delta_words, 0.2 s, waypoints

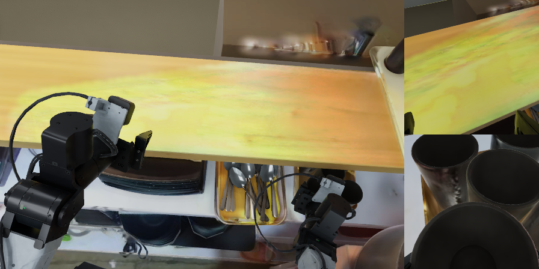R 371 851 268, 32 55 77, 92 0 -38, 70. L -120 561 302, 35 51 78, 92 -1 -40, 83. Camera 942, 4 89 46, 100 -5 0

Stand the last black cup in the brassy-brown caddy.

R down 6 away 2 tipaway 1 close 6 L right 0 open 1
